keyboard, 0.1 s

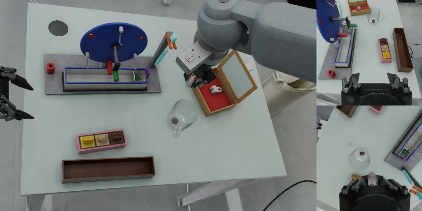R 312 694 434, 18 97 13, -67 2 74, 21. L -74 730 333, 63 77 12, 18 1 -98, 72. Camera 880, 28 86 44, 95 -31 0

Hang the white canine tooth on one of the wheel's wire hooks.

R> a22 r1 s3 i3 q6 l2 x13 L> a1 f1
